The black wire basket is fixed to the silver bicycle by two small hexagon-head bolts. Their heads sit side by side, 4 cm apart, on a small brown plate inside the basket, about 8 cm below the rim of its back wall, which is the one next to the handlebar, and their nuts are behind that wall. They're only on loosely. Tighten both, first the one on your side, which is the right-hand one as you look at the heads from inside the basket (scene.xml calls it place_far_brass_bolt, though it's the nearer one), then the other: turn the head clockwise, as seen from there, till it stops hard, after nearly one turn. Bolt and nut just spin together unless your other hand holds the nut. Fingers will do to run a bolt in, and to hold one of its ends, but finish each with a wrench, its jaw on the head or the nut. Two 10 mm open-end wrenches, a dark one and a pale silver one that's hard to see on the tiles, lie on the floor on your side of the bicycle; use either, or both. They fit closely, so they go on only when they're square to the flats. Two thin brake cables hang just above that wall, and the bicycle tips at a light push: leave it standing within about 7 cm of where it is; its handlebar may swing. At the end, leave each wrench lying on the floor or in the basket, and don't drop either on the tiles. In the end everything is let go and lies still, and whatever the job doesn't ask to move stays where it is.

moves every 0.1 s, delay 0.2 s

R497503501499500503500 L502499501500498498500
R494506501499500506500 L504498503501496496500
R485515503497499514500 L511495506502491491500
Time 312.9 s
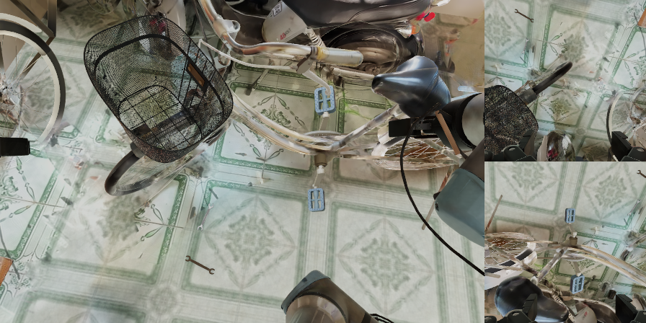C563 R576634333499588548400500498087 L393633322499587549400501496088

R477522504495499522500 L517492509503486486500
R466534506492500533500 L525489514503480479500
R457544508490501542500 L532486517503474474500
R451551510488503550500 L537483520502469469500
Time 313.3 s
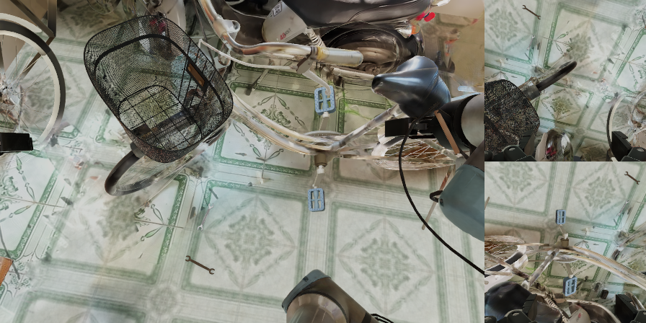C563 R573637333489588546401490497087 L395632323502587550401508490088

R447554511487505555500 L540482521501466466500
R446554512486507558500 L542481522499465464500
R446553512485509559500 L543481523498465463500
R447551512484512559500 L544481524496465462500
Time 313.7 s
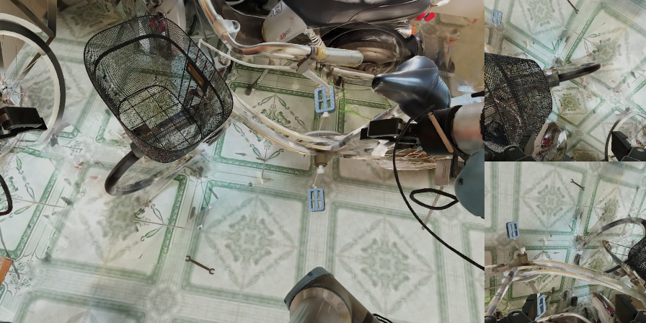C563 R561649336456581539412453501087 L403629327510585553411531467088

R448549512482514559500 L546481525496465461500
R449548511480516558500 L547482526494466460500
R450547511478518557500 L548482526493466460500
R450547509476520555500 L548484526492467460491
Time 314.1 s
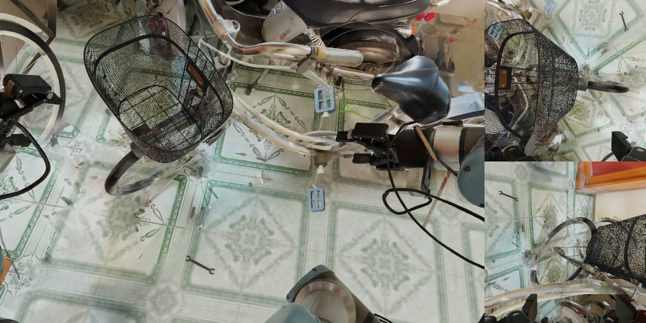C563 R548662339425556535446417515087 L414624333520581555438554443088

R450547508474521553500 L548485526490467461491
R449549505471522551500 L546488525488467461482
R448551504468523549500 L544491525485467462482
R446554501464523545500 L541495524483467463478
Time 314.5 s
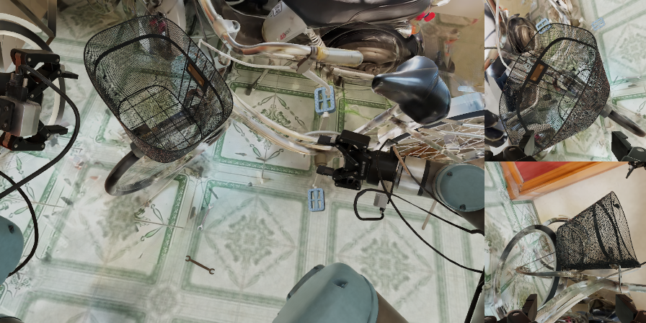C563 R536673341412523541493407536087 L425621339531577556476563426085

R445557499461524541500 L539498524481467464481
R443564495457523535500 L537502523479467466478
R442570491454522529500 L535506523478467467481
R442579484453519520500 L534510524477468470482
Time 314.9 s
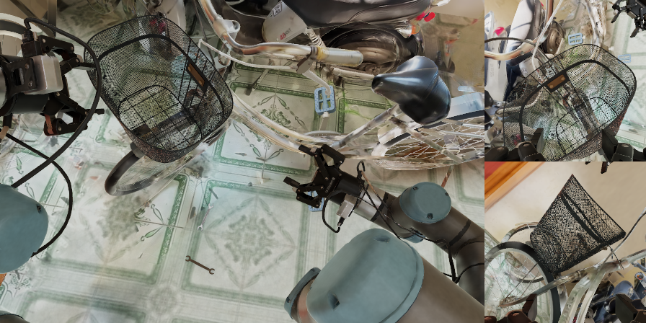C563 R523686343416501555536426557087 L435619344539574555517553417066

R442587479452516513500 L532514524478470472486
R444595471453512503500 L531519525480474476492
R446601464454508496500 L529523525482477480494
R451606456459504489500 L527525524486482485500
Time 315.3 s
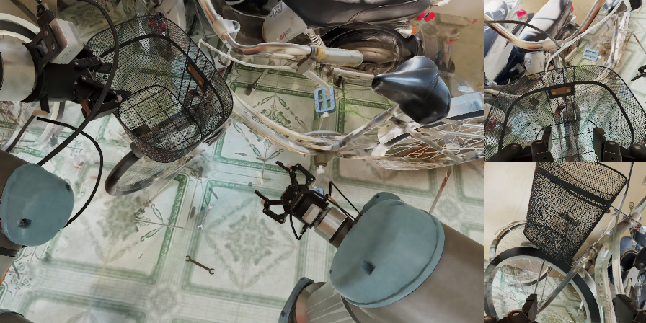C563 R509703341426507567559460570087 L444622350543574552550529418049

R455610450462501484500 L524526522490487489500
R463613444467497481500 L519523517494492493500
R469614440471495480500 L514519513496495496500
R476615436475492480500 L509513508498497498500
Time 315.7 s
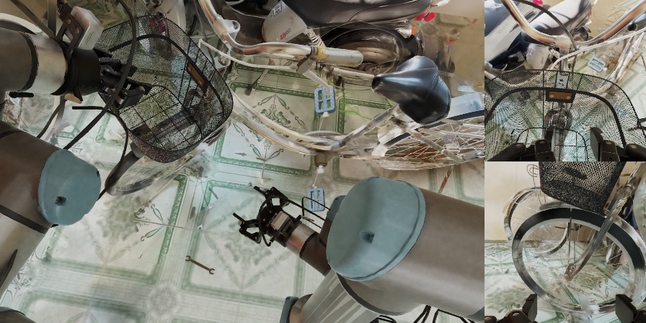C563 R497728332430534563562484577087 L450627356545574550565511425045

R481614433478491481500 L505508505
R485614434481490482500 L503504503
R487613435483490484500 L501502501
R489609442487491487500 L501501501
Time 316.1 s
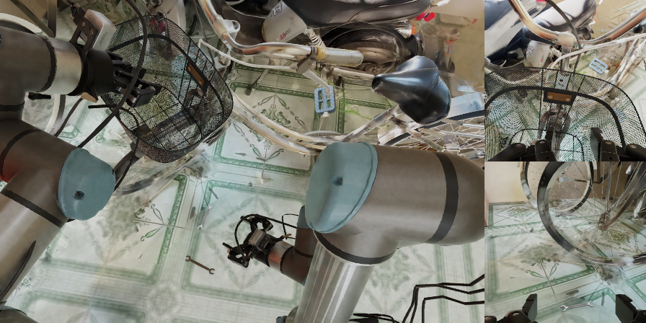C563 R490755317435558549556493583087 L453631358545574549568507427045

R489605449489492489500
R490595460492493492500
R489586469494495494500
R490572479496497497500
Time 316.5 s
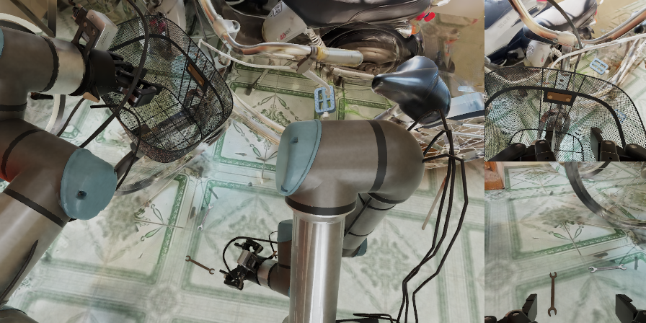C563 R486781303439571536549498587087 L453631358545574549568507427045

R490561485498498498500
R492546491
R493534495
R496522497
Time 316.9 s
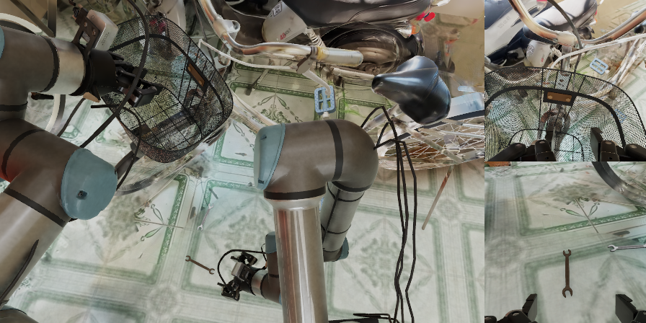C563 R484800297440574531546500589087 L453631358545574549568507427045

R497513499
R499507500
R499504500
R500502500
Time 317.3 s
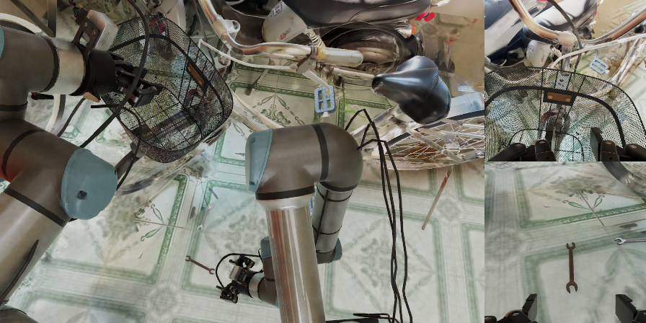C563 R482806296440574530545500589087 L453631358545574549568507427045

hold
hold
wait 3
R489506506502500506475 L506510508495500496495
R478512511505500511475 L511520516491499491495
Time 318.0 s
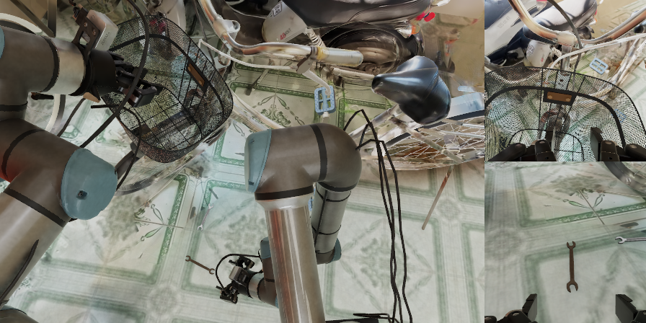C563 R482807296440574530545500589087 L453631358545574549568507427045

R468518516508500517460 L517529524487499487490
R461521519510500520460 L520535530484498484490
R460525518510499520460 L522538533482498483488
R461527517509499519460 L523539534482498482490
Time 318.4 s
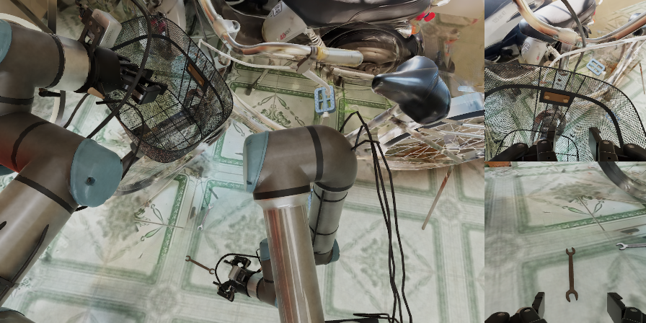C563 R478809299435569533545500589067 L455635361549575545568499427041

R469530513506499514472 L523540535481498482488
R476532510504499510474 L523540535481498482489
R484528506502500506487 L523537531484498484491
R490522503501500503500 L523535528486498487493
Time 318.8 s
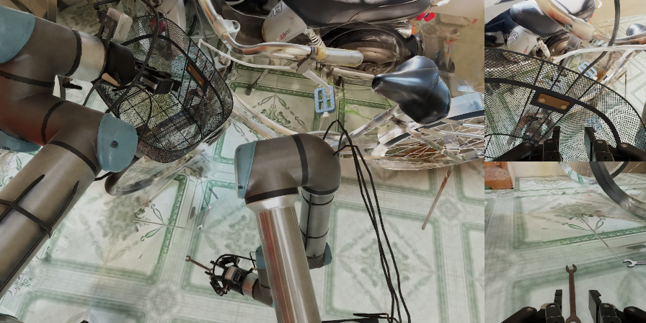C563 R470815303426556538545500589033 L460643368558573536568481429031

R495515501 L522530522491499491500
R497509500 L521526517494499494500
R499505500 L515518511497499497500
R499502500 L511511507
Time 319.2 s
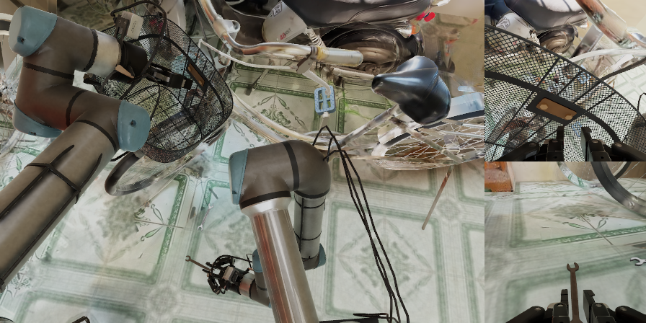C563 R466821305424552538545500589020 L467653375567570526565462435023

L507507504
L504504502
L502503501
L501502501
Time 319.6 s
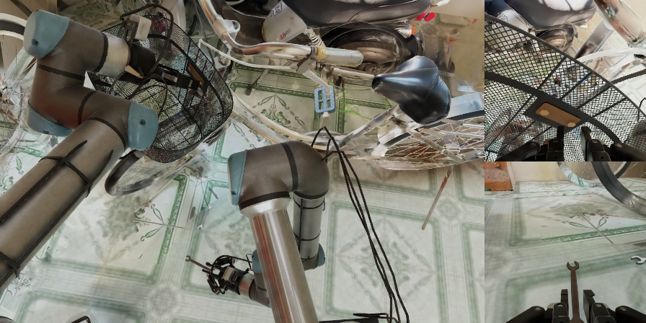C563 R466822305424552539545500589020 L470656377568569526565460436022

hold
hold
hold
hold
hold
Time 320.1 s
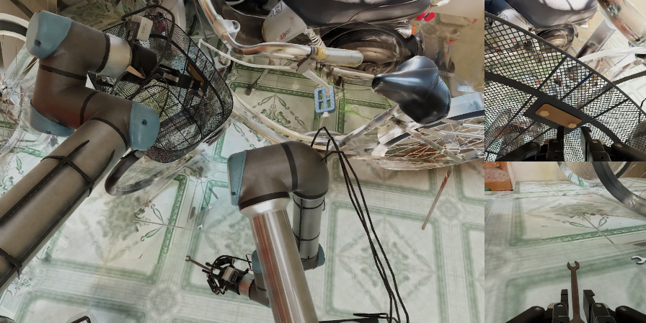C563 R466822305424552538545500589020 L470656378568569526565460436022

hold
R501502500
R501504500
R501506501
R501508501
R501509501
R501508500
R501507500
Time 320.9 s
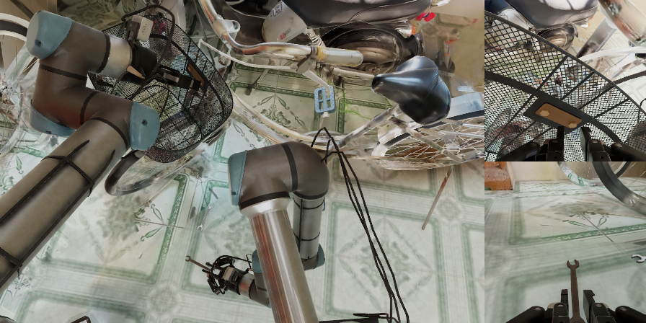C563 R466823305424552539545500589020 L470657378568569525565460436022

R501504500
R500503500
hold
R500501500500499500479
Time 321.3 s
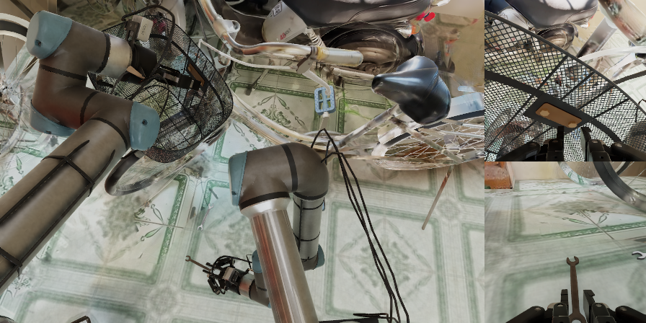C563 R466825305424552538545500589020 L470657378568569525565460436022

R501501500500500500479
R501501500500500500479
hold
R501501500500500500492
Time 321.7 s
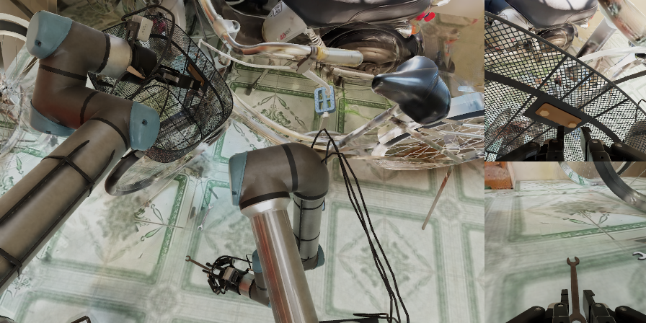C563 R466825305423552538545500590014 L470656378568569525565460436022

R501501500500500500492
R501501500500500500492
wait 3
R501495500
R501490501
R501474503505498498492
R501459506510496497492
R501446510519493495492
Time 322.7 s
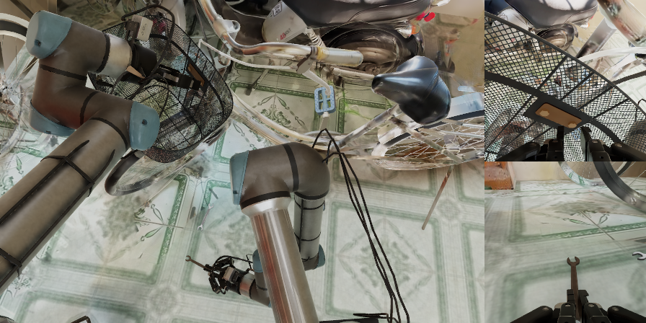C563 R466824305423551538544500590008 L470656378568569526565460436022

R502437513528490493492
R503435516535488491492
R503436517540486489492
R504439519543486488492
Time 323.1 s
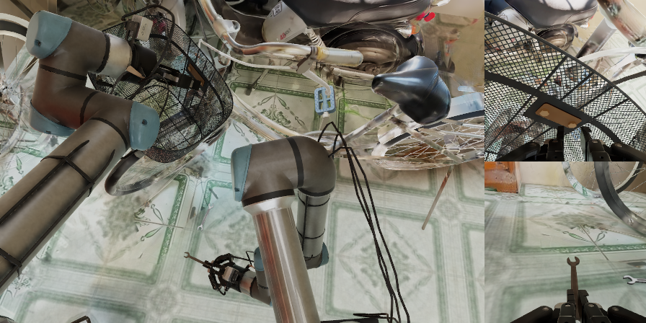C563 R467815307423550540541490591008 L470656378568569526565460436022

R504441519545486487492
R505443520546486487492
R505445520546486487492
R505445521546487486492
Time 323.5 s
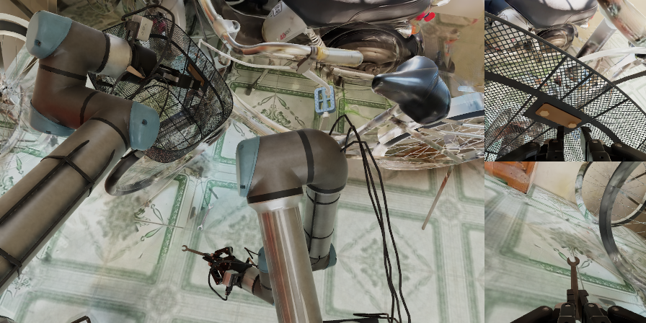C563 R468798311422542548526452584008 L470656378568569526565460436022

R506446522547488486492
R506445523547489486492
R507444524547490486492
R508443524547490486492
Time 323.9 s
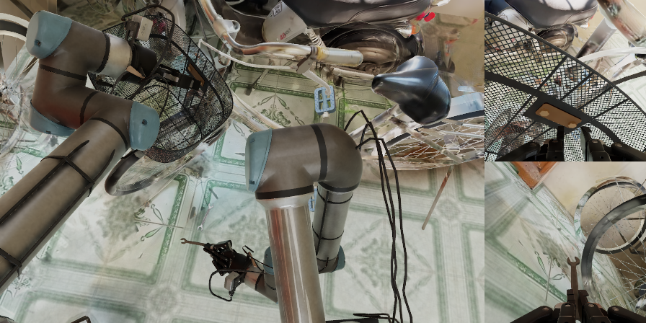C563 R469787316421533552512425565008 L470656378568569526565460436022

R509443525547491486492
R511443525548492486492
R513443525548493485492
R514445524548494485492
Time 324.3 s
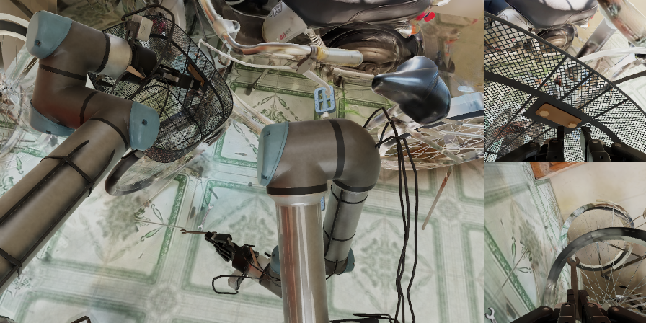C563 R471772322420520556495404527008 L470656378568569526565460436022

R516446524548495484492
R517448523548496483492
R518449522548497482492
R519452520548498481492
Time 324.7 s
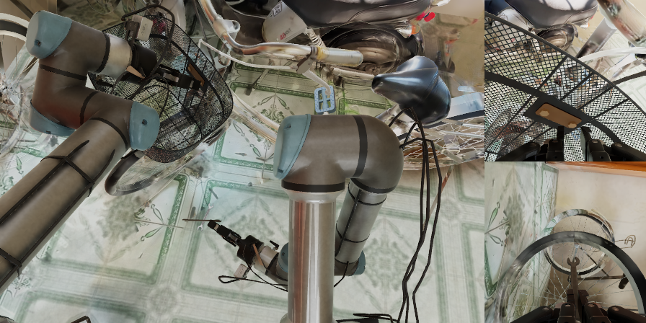C563 R474759328418508557482402487008 L470656378568569526565460436022

R519453518547499481492
R519455517547501480492
R519457515547502480492
R519458514547503479492
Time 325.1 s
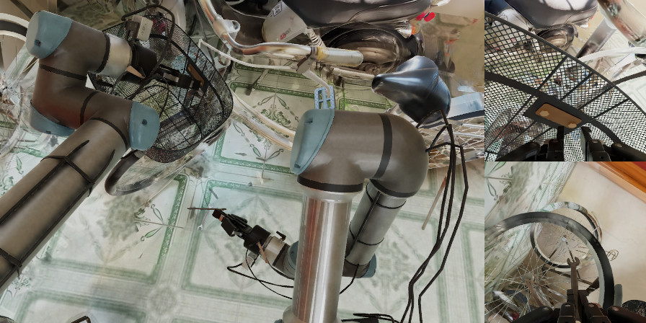C563 R478747334418498557468419451008 L470656378568569526565460436022

R519460514547504479492
R519461513547505478492
R519462513546505478492
R519463512546506478492
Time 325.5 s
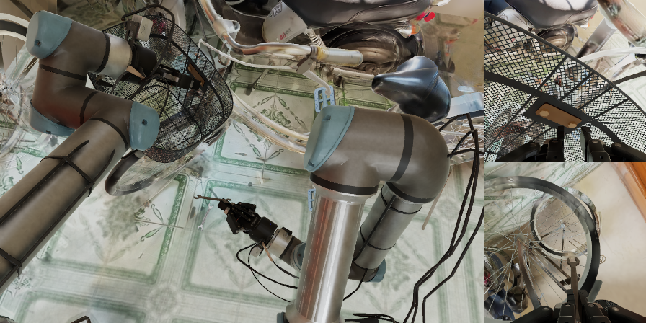C563 R483737337418491556455450426008 L470656378568569526565460436022

R518464512546507478492
R518464512546507478492 L502502500
R517465512546508477492 L504504501
R517465513546508477492 L506506501
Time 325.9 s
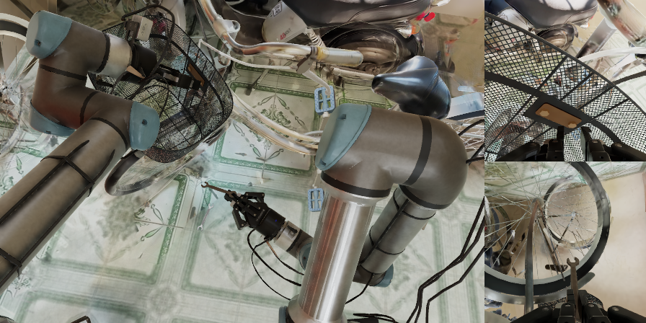C563 R487729340418486556446485417008 L470656378568569526565460436022

R517466513546509478492 L508509501499500500500
R516467515546509478492 L508509501
R516467515546509479492 L508508501
R515467517546509479492 L506507502
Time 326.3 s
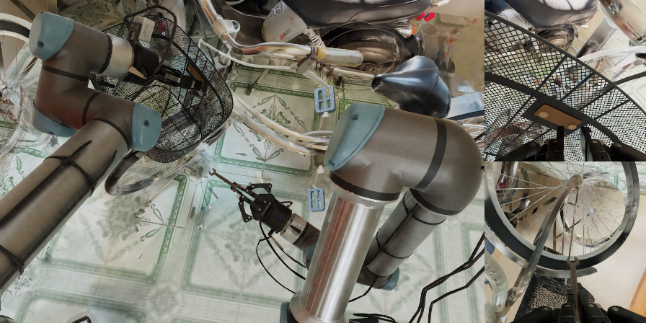C563 R492720343419480554442532425008 L471657378568569526565460436022

R514467519547509479492 L505505502
R513467522547509481492 L505504502
R512467524548509482492 L504503502
R510466527549508484492 L504503502
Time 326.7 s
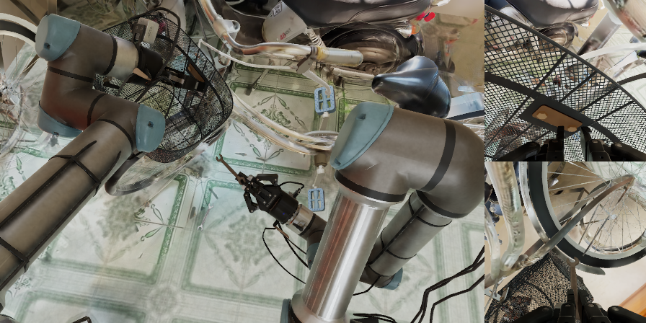C563 R495712347418475552446567448007 L472659378568569525565459436022

R508466530549507485492 L504502502
R503462532549506488492 L504502502
R499458532549504490492 L503502501
R495451529544502494492 L503501501
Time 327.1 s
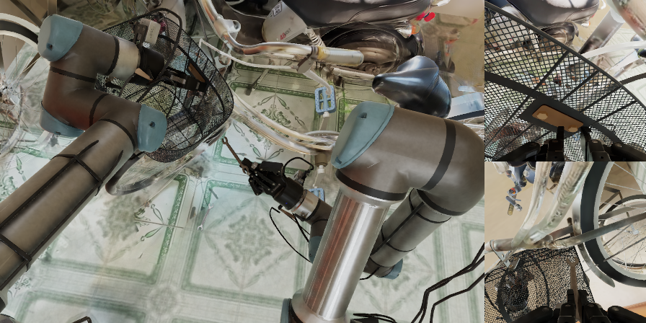C563 R498704354417467546456588484007 L473659379568569525565459436022

R491444526540500496492 L502501500
R490443518530499498492 L502501500
R490443512522498500492
R492453506514499500492
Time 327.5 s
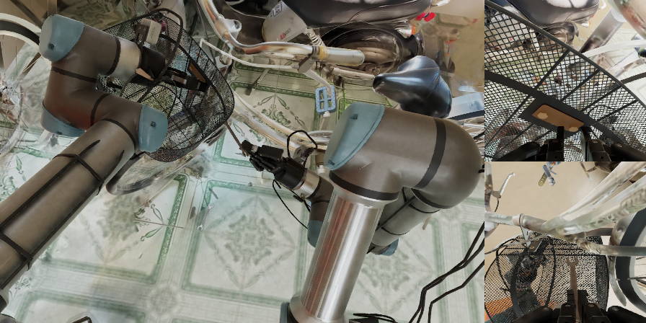C563 R498693361416458534463591518007 L473660379568569525565459436022

R495463502508499500492
R497475500504500500492
R498485499
R499491499
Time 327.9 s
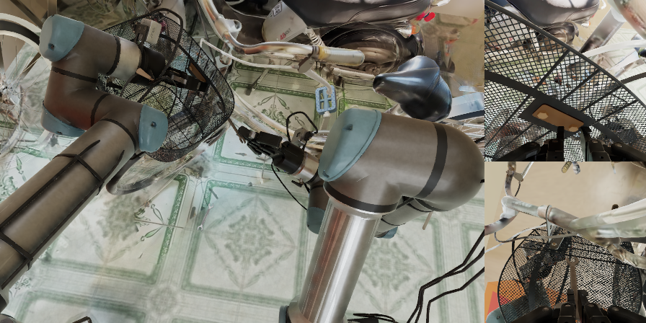C563 R496682363415455527463588531007 L473660379568569525565459436022

R499496499
R499498499
hold
hold
